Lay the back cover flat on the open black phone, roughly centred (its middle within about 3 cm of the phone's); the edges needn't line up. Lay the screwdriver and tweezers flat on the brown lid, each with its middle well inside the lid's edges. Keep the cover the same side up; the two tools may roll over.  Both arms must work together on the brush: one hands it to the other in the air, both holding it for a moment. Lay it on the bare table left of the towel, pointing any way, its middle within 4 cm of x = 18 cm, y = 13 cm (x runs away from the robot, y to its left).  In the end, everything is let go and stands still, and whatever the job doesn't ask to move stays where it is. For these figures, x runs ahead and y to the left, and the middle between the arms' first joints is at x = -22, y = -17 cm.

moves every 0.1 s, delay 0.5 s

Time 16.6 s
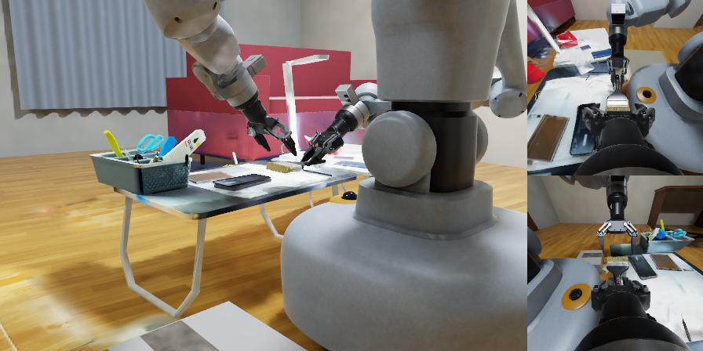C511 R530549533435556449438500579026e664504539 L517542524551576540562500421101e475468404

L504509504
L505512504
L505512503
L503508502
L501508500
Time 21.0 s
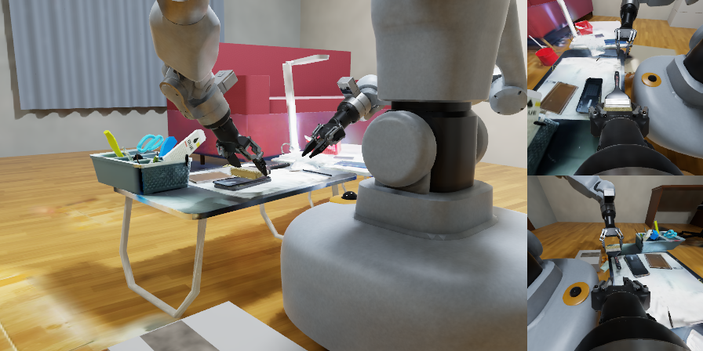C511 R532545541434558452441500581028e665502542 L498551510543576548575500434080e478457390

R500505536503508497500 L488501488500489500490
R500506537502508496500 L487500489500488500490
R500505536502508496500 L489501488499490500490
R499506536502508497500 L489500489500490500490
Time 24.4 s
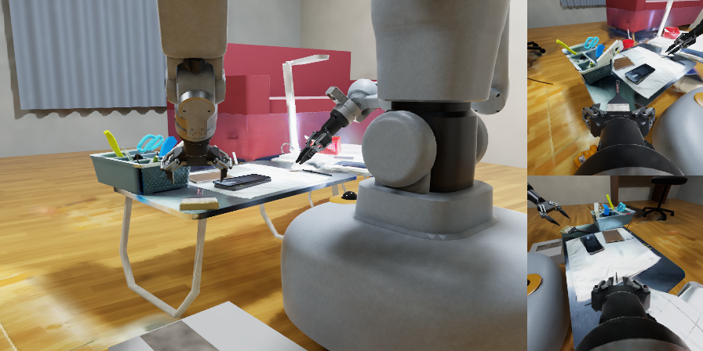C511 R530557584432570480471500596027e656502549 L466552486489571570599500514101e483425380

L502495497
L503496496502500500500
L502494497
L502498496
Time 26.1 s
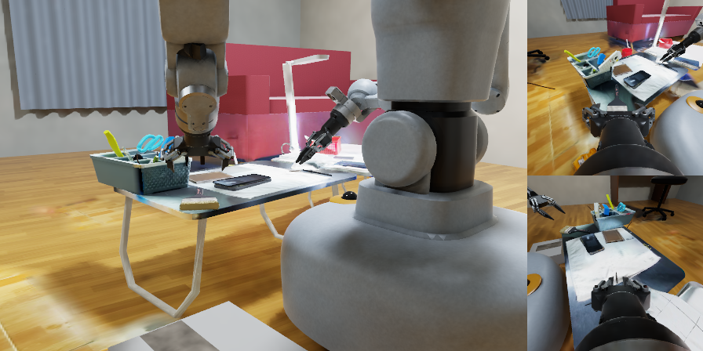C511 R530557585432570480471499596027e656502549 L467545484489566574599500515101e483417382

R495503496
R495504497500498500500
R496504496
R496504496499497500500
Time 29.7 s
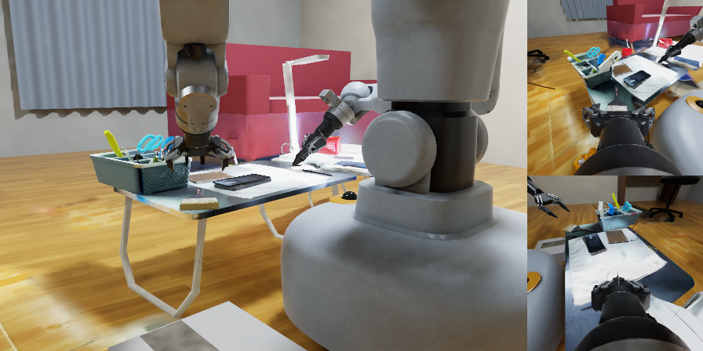C511 R526558583433570475464499593005e651502551 L467545484489566574599500515101e483417382

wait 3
Re505490511
Re510481521
R501502501e510475526
Re508474526
Re506473526
Re504472525
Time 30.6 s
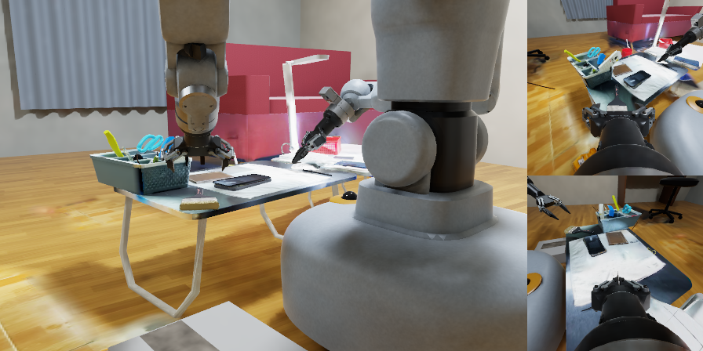C511 R525557583433570475464499593005e652501553 L467545484489566574599500515101e483417382

Re502471524
Re500471524
Re498470523
Re496469523
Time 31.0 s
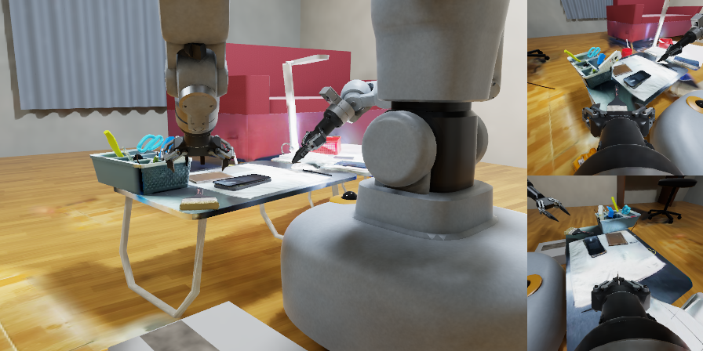C511 R525557582432569475465500594005e656492561 L467545484489566574599500515101e483417382

Re496477516
R501501502
hold
hold
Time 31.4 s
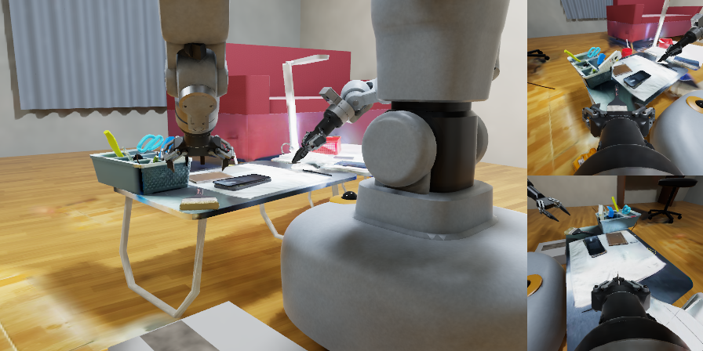C511 R525557582432569475465500594005e658481570 L467545484489566574599500515101e483417382

hold
hold
hold
hold
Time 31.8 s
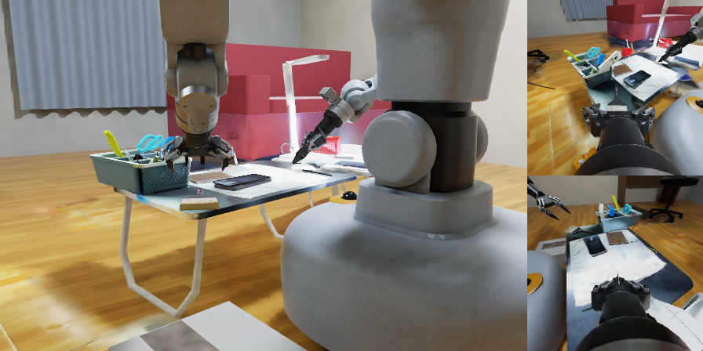C511 R526557582433570475464500593005e657473576 L467545484489566574599500515101e483417382

R496499498500504500496
R491498496500508500496
R487497488500512500496
R483497486499516500496
R480496480498517500496
R481496481499517500496
R481495481499517501496
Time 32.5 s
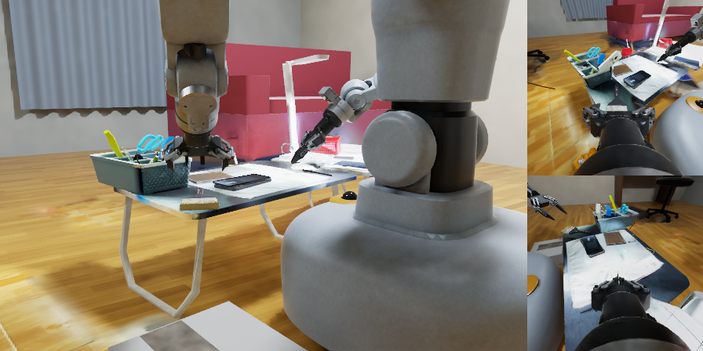C511 R524557583432570479469499595005e657474575 L467545484489566574599500515101e483417382

R481496482499517501496e488519490
R480496482499517501496e482519492
R479496482499516500496
R475496479499516501496
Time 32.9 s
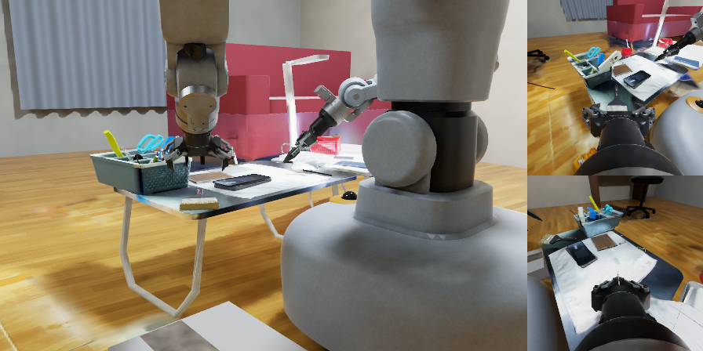C511 R518556581430571496493498600005e657479572 L467545484489566574599500515101e483417382

R472497480499517501496
R469498479498515501496e457522487
R466499480498512501497e453513494
R468498486500509500497
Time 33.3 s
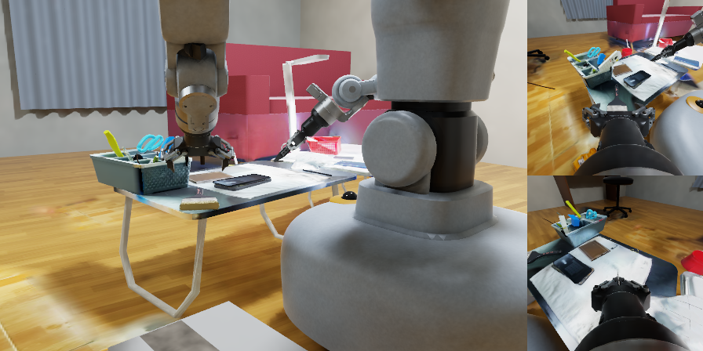C511 R510555578431570516520498598005e651488567 L467545484489566574599500515101e483417382

R466499485500504500497
R465502487e461495505
R464502490500499500497e461488512
R476499496
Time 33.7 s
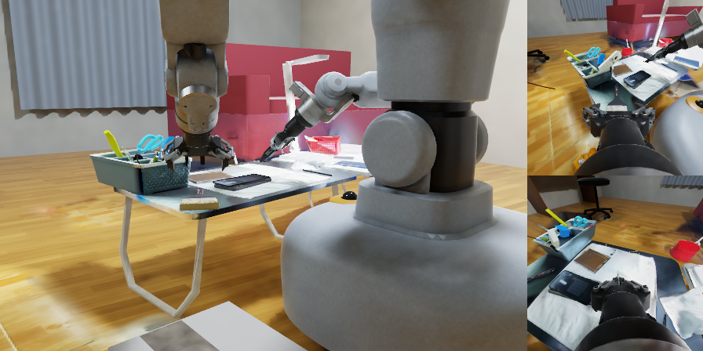C511 R499554571436570531543500590005e637500560 L467545484489566574599500515101e483417382

R476501494501496500497
R473505492500495500497e473486510
R471504493500496500497e470482512
R476501497502496500497
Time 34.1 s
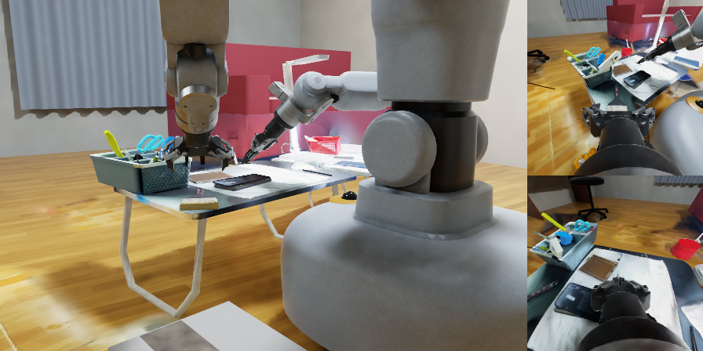C511 R485554566438571534549501587005e621501559 L467545484489566574599500515101e483417382

R485501497
R490505498
R490507499e487488507
R491508499500499500497e486486509
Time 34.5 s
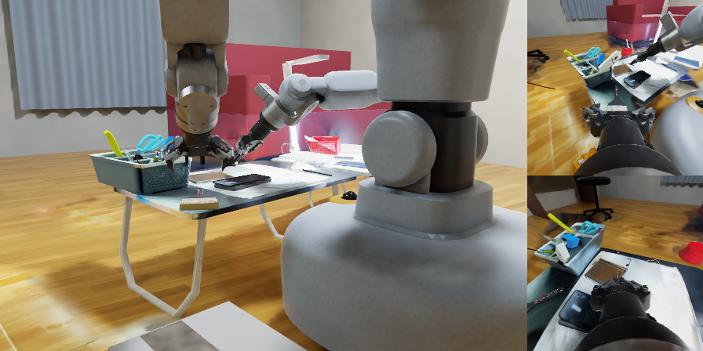C511 R475555563436570531544501590005e611498562 L467545484489566574599500515101e483417382

R492504501
R494505500
R494504498
R495503498e492492504
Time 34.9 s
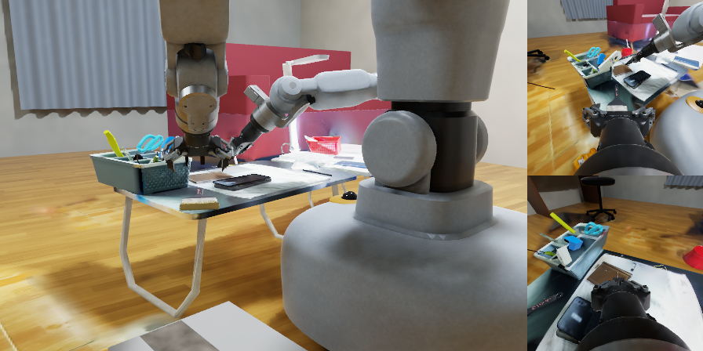C511 R469557562435570530542500591005e605495563 L467545484489566574599500515101e483417382

R497504498e493491506
R498504500
R499504500500499500514
R499501498500499500514
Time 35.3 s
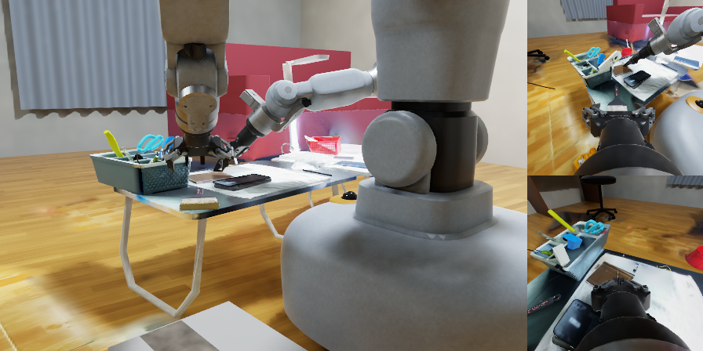C511 R466559563435570530541500591005e601491565 L467545484489566574599500515101e483417382

R499499499500499500511
hold
hold
hold
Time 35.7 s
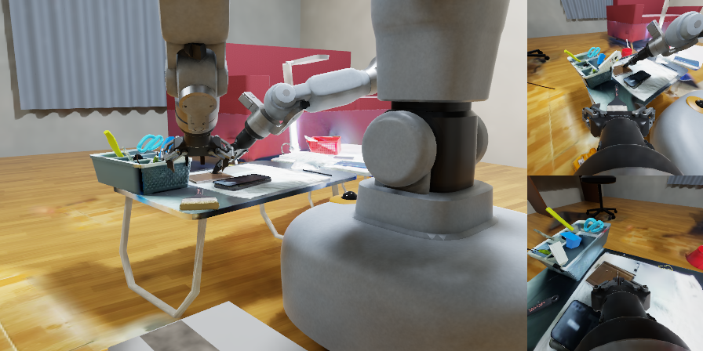C511 R466561563435570530541500591005e599489566 L467545484489566574599500515101e483417382

hold
hold
hold
hold
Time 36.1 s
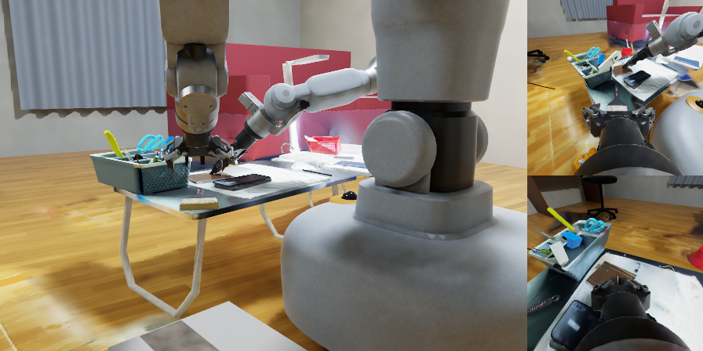C511 R465561563435570529540500591017e600489567 L467545484489566574599500515101e483417382

hold
R506490498
R512480497
R521480500500503500500
R529485503500505501500
R532492502499504500500e525497510
R535497503499504500500e526497510
R534497505500505500500
R535500504499505500500
R535501503499505500500
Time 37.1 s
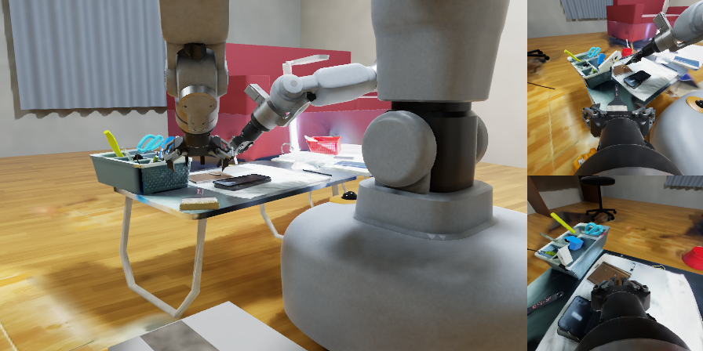C511 R472555563436570531543499590017e605488569 L467545484489566574599500515101e483417382

R536500506499506500500
R534500505499505500500
R534500505499505500500
R536500506500506500500
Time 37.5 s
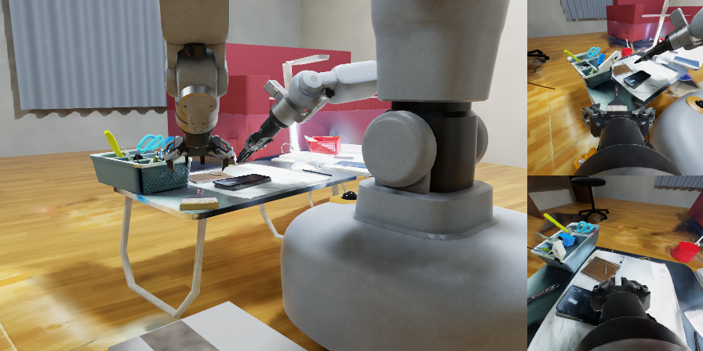C511 R486553565438570535549499587017e615488572 L467545484489566574599500515101e483417382

R535500505500506500500
R535502504499505500500
R535502505499505500500
R535502507499506500500
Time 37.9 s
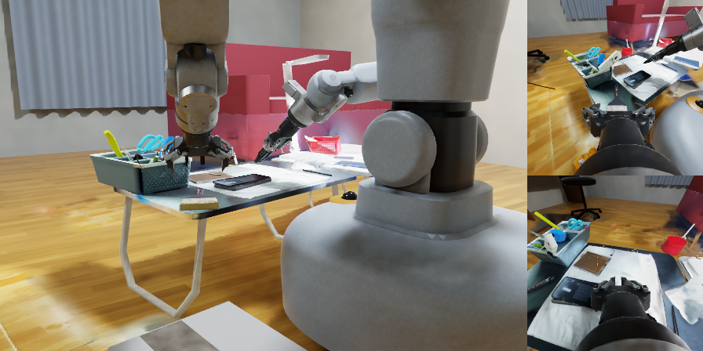C511 R500553568441570539555499583017e626488573 L467545484489566574599500515101e483417382

R535502506499506500500
R536502506500506500500
R535503505500506500500
R533504504499505499500
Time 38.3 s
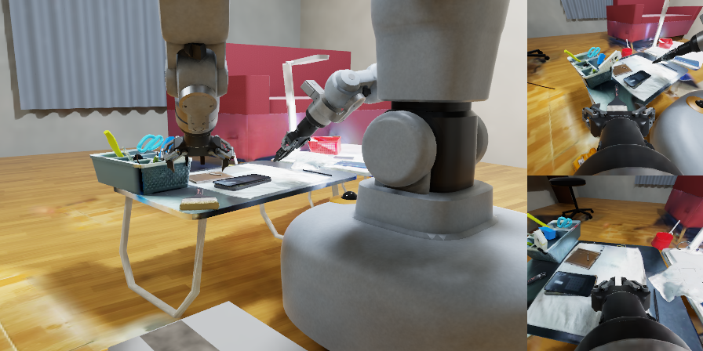C511 R514553570444570544562499579017e637486573 L467545484489566574599500515101e483417382

R530504503499505499500
R525503504500504500500
R520503502500503500500
R517503501
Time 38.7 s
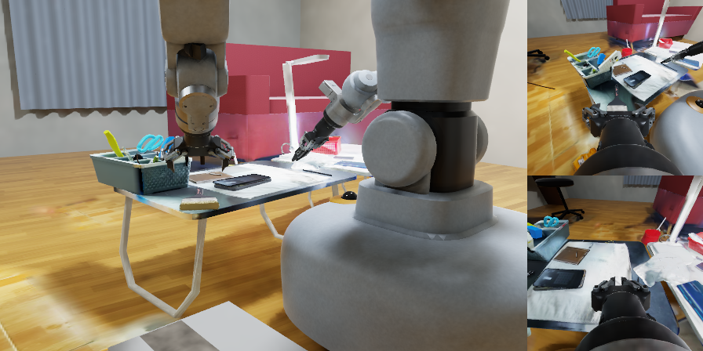C511 R528553573448570549568500573017e648483573 L467545484489566574599500515101e483417382

R510502500499502499500
R508504500e507502495
R506504500e507503494
R508505500499501500500
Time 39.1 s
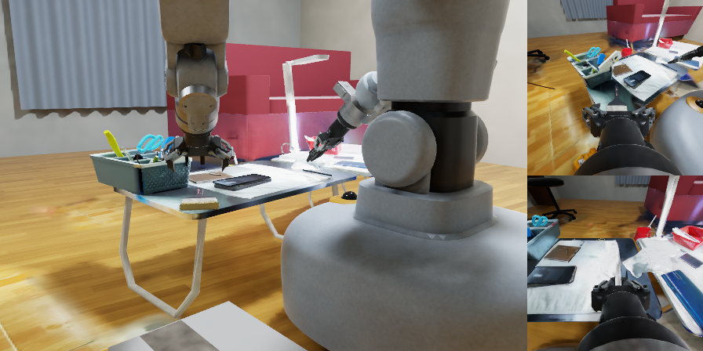C511 R538554575451570552572500569017e655481572 L467545484489566574599500515101e483417382

R507504501
R506504501500502500500
R506504501
R506504500
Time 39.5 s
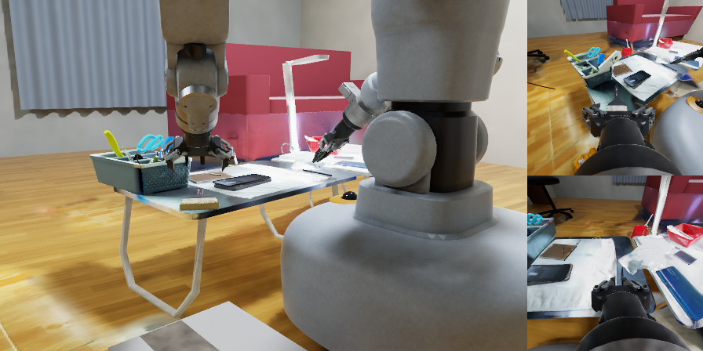C511 R542555576453571552574499568017e659480571 L467545484489566574599500515101e483417382

R505503500
R503503500
R501502499
hold
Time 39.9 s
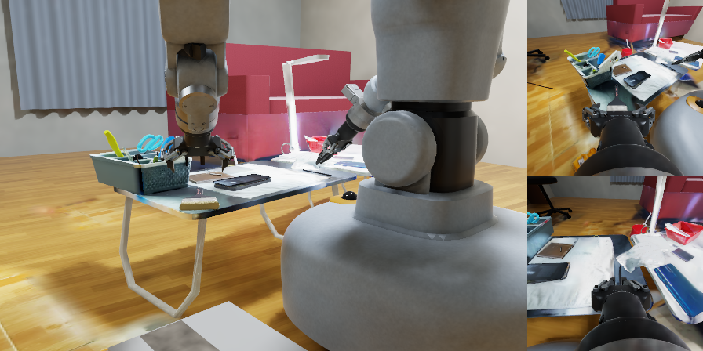C511 R545556576453571553575500566017e661480570 L467545484489566574599500515101e483417382

hold
hold
hold
hold
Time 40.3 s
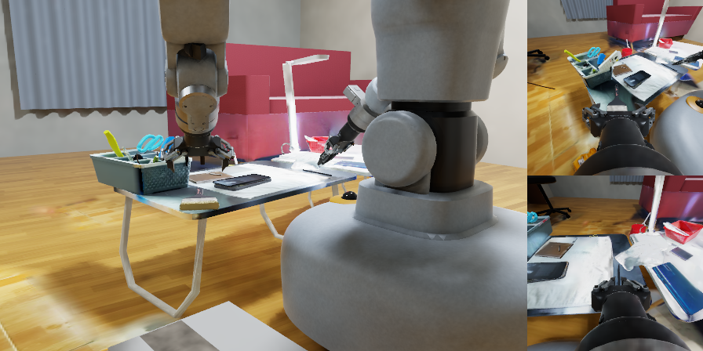C511 R546557576454571553575499566017e661480570 L467545484489566574599500515101e483417382

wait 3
R496501505500502500500
R493502510
R491504512500502501500
R491506513
R494510507
R497511505
R499510502
R500509499
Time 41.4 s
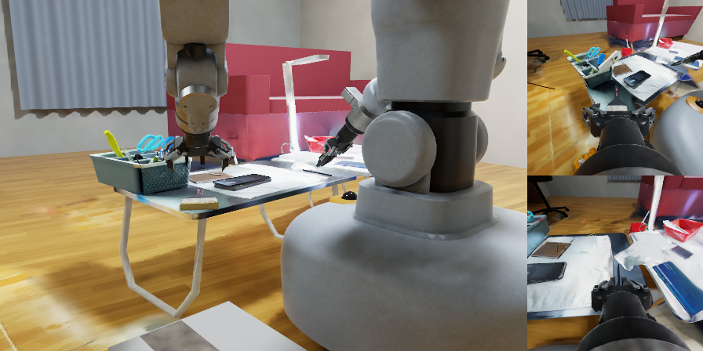C511 R545558578455571554576500565017e660481570 L467545484489566574599500515101e483417382

R500507499
R500506499
R500504499500501500484
R501504499500501499484
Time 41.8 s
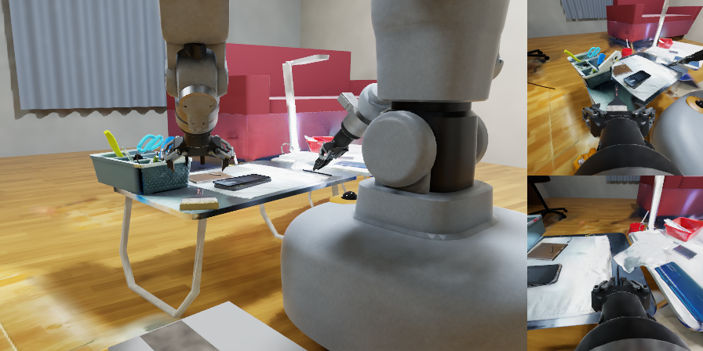C511 R543562581455571554577500564017e658482569 L467545484489566574599500515101e483417382

R501504497499500499491
R501504497499499499494
R501504497499499499494
R502504498499499499494
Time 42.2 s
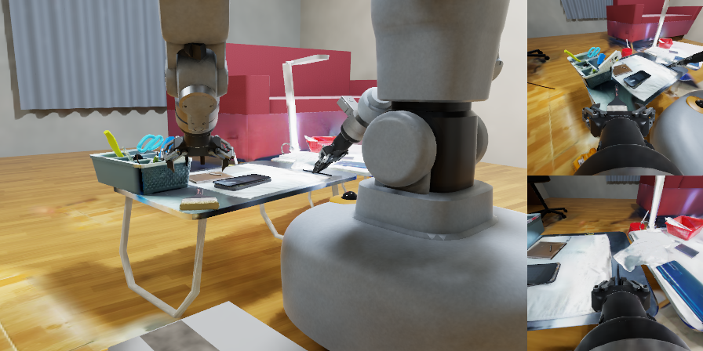C511 R543564581455570555577500564013e658483569 L467545484489566574599500515101e483417382

R502497498
R502490498
R501481499
R498474502
R497481502
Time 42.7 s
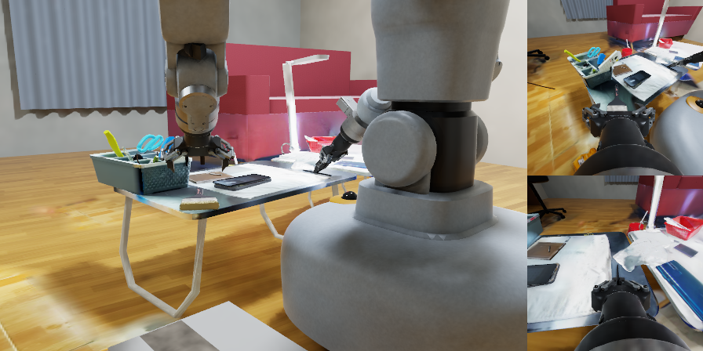C511 R543564581455570555578500563007e657483569 L467545484489566574599500515101e483417382

R497491502
R499498502
R499498502
R499498502
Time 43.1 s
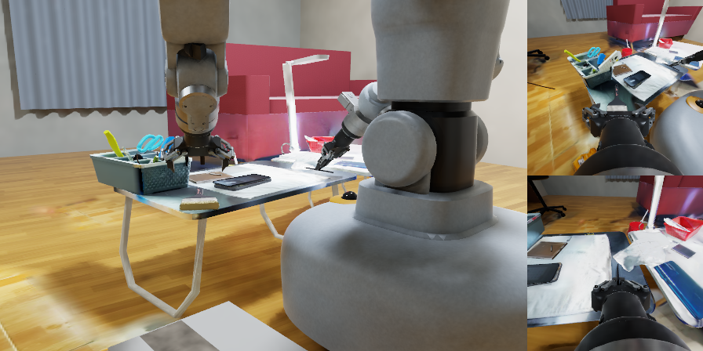C511 R544560580456572554577499564007e658482570 L467545484489566574599500515101e483417382

R499498502
R499498502
R499498502
R499498501
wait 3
R488498496500498500494
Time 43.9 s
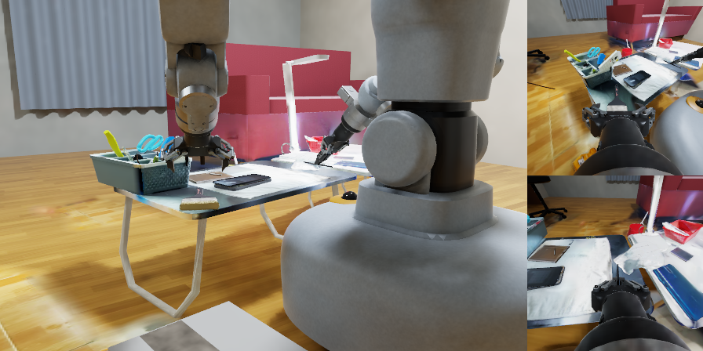C511 R543557580455571554577500564007e659481570 L467545484489566574599500515101e483417382

R477497492500496500494
R468496489500494501494
R466496489500493501494
R466497489500493500494
R466497489500494500494
R464496488500493501494
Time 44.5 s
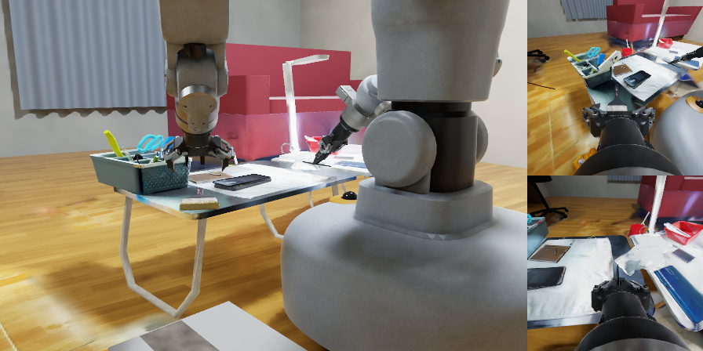C511 R540557579455571553576499565007e657482571 L467545484489566574599500515101e483417382

R465497488500493501494
R466498489501494500494
R465498488500494500494
R466498488500493500494
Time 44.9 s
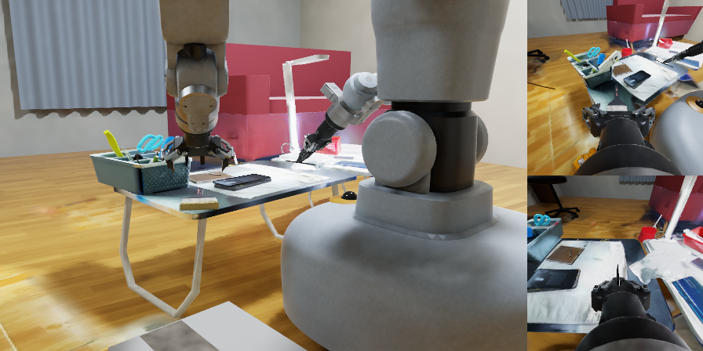C511 R527555575450571549569500572007e648485571 L467545484489566574599500515101e483417382

R466498490500494500494
R465499489500494500494
R465499489500494500494
R466501490501495500494e473505494
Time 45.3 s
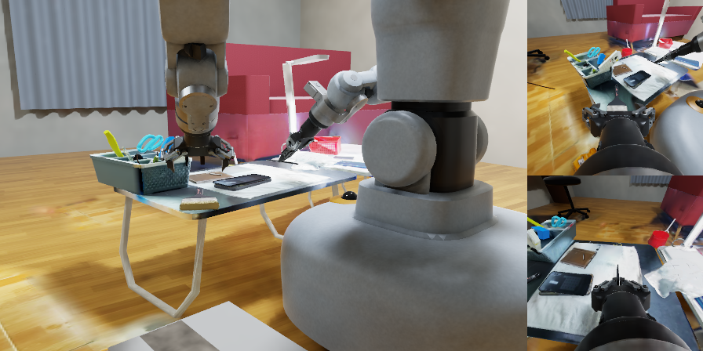C511 R513554571445571544562500578007e637488572 L467545484489566574599500515101e483417382

R465502490501496500494e471505493
R466503490500496500494
R466502491500496500494
R466504491500496500494
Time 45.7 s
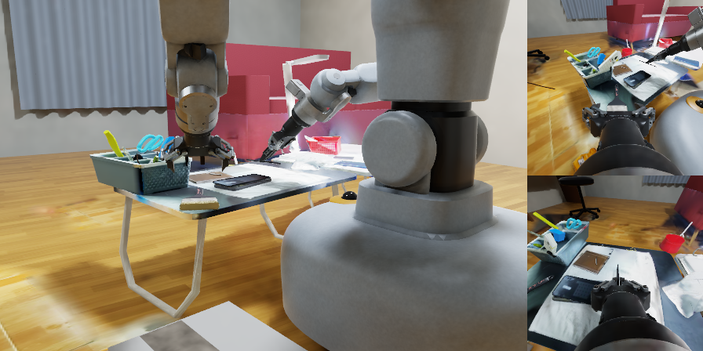C511 R499553566441571539555500584007e626489572 L467545484489566574599500515101e483417382

R466504490500495500494
R467505492500496500494
R469505494501497500494
R474505494501497499494e473490498
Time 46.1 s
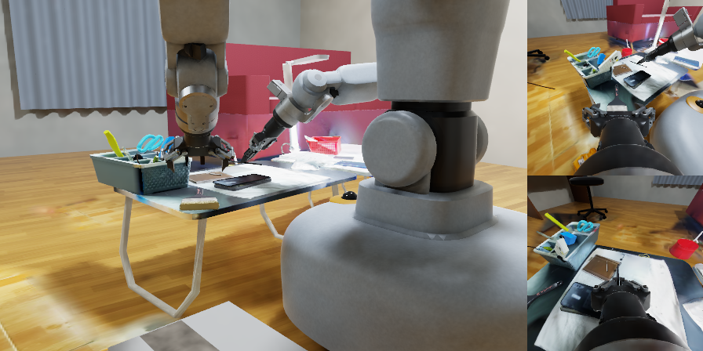C511 R485553562439571535549500587007e615491570 L467545484489566574599500515101e483417382

R480505495500497499494e478489500
R487501499
R491505500
R492509499
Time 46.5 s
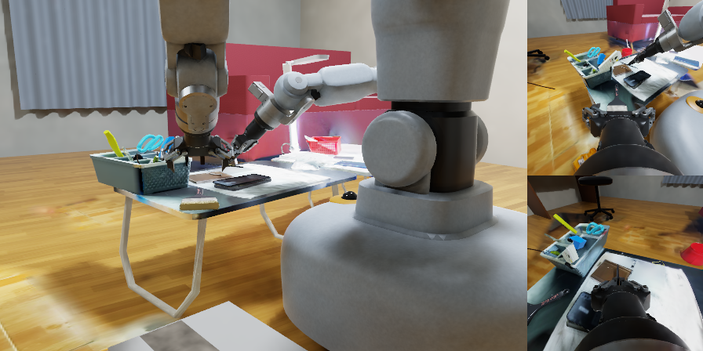C511 R472555559436571531544500590007e604490567 L467545484489566574599500515101e483417382

R493509499
R494507500e492495500
R495506499e493495501
R494505500
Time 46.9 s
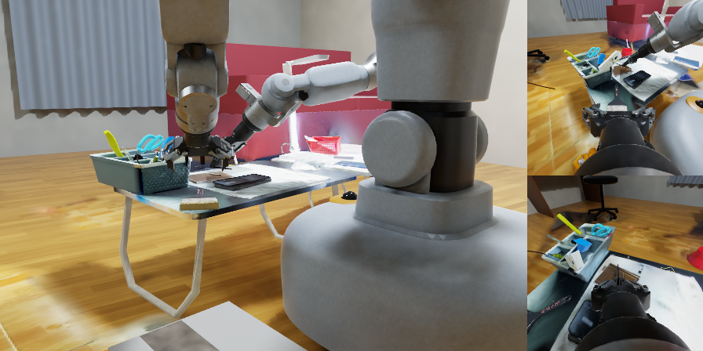C511 R464556557436571529541500591007e596488567 L467545484489566574599500515101e483417382

R496504499
R498505499
R499506499
R500505499500499500514
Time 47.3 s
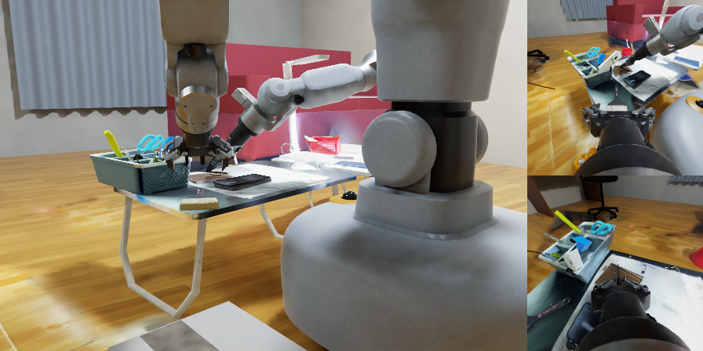C511 R462559557436571529542500591007e594487566 L467545484489566574599500515101e483417382

R501504498500499500511
R501503499500500500509
R501502499
R501502499
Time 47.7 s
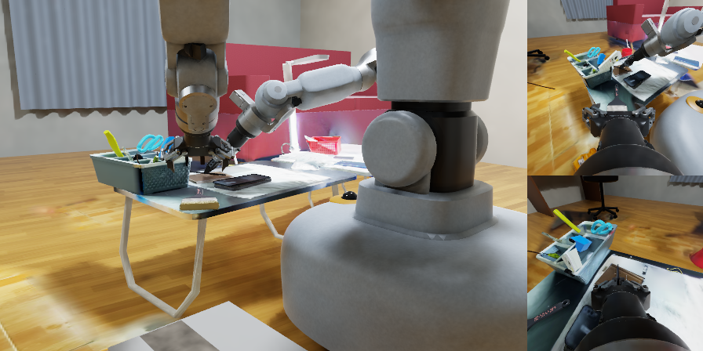C511 R460560558436571529541500591007e592487565 L467545484489566574599500515101e483417382

R501502499
R501502499
R501502499
R501502499
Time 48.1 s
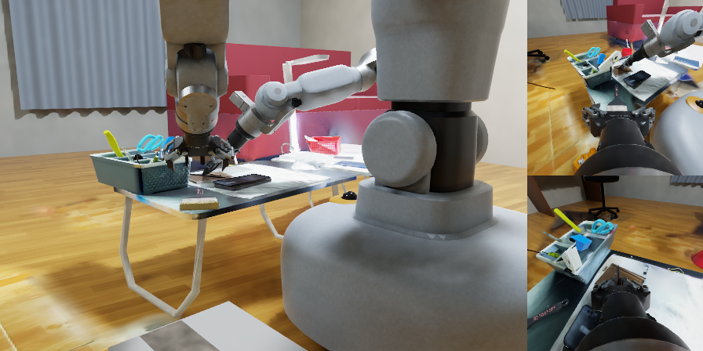C511 R460561557436571529541500591017e592487565 L467545484489566574599500515101e483417382

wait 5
R504491499
R508482497
R519474496
R527469497
R529475498500499501540
R523481498500499501540
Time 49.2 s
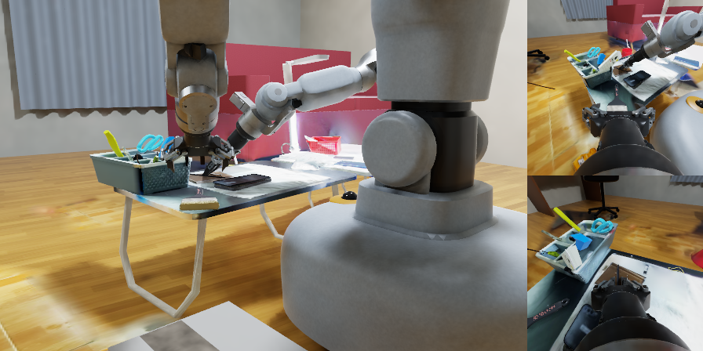C511 R461561557436571529541500591017e593487565 L467545484489566574599500515101e483417382

R518488498500499500540e514491512
R514491498500499500540e510491510
R510492500500500501540
R508493501500500501532
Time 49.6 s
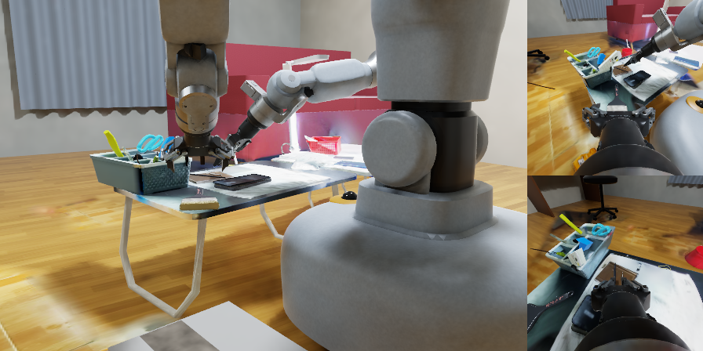C511 R470553556436571529541499591022e599486570 L467545484489566574599500515101e483417382

R508495500500500500517
R507496500500500500506
R506496499
R506496500e503494505
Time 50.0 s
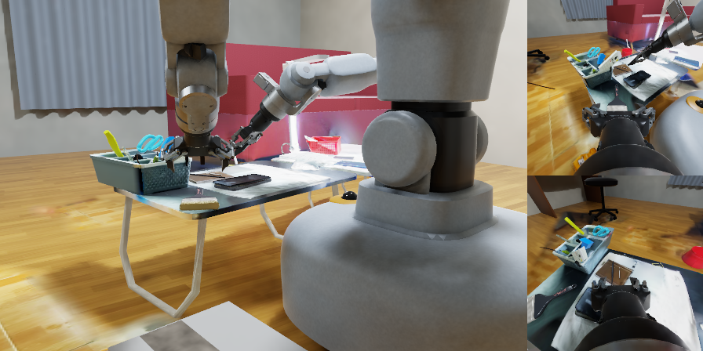C511 R477548555436571529541500591078e606483574 L467545484489566574599500515101e483417382

R506496500e502493506
R505495501
R503496501
R501498500
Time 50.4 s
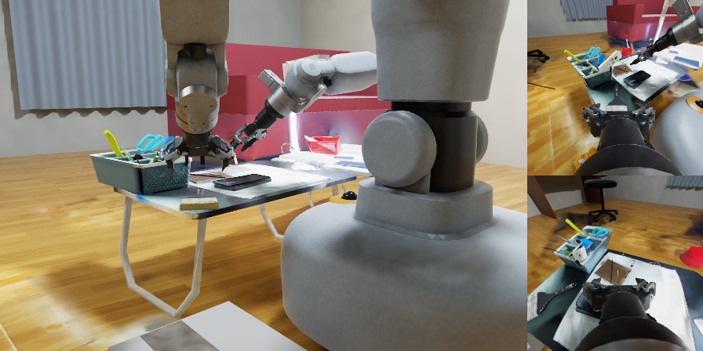C511 R480547555435571529541500591101e608482575 L467545484489566574599500515101e483417382

R499498501
R499498501
R499498501
hold
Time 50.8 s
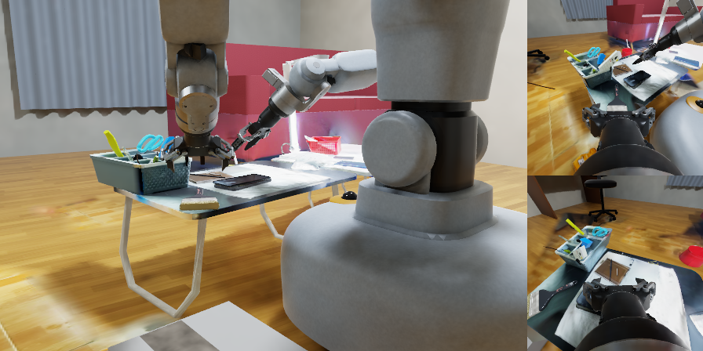C511 R482546555435571529541500591101e610481576 L467545484489566574599500515101e483417382

hold
hold
hold
hold
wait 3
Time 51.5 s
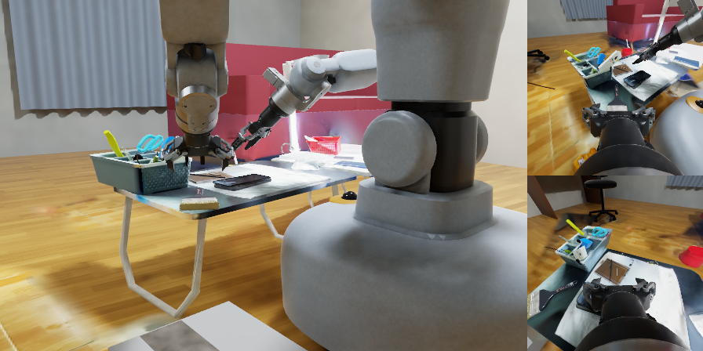C511 R482545555435571529541500591101e610481576 L467545484489566574599500515101e483417382

hold
hold
hold
hold
